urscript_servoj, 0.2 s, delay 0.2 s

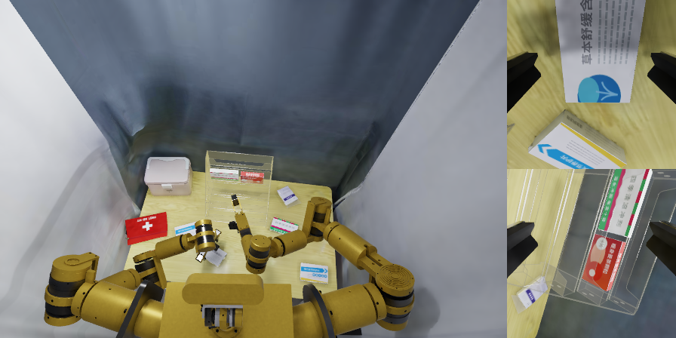R joints -34 104 16 -101 -3 116 -24, 414 9 294, 80 21 -57, 52 25 82, 91. L joints 54 102 -34 -81 -22 113 44, 296 140 39, 4 5 -100, -86 51 -1, 91. Camera -111 -49 1466, 52 -1 -86, 1 -100 2
servoj([-0.5926, 1.8140, 0.2742, -1.7656, -0.0604, 2.0189, -0.4141]) # right
rq_move(0) # right
servoj([0.9393, 1.7840, -0.5938, -1.4130, -0.3798, 1.9803, 0.7610]) # left
rq_move(1) # left

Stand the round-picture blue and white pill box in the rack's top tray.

servoj([0.9446, 1.7438, -0.5335, -1.3618, -0.4141, 1.8913, 0.7428]) # left
rq_move(17) # left
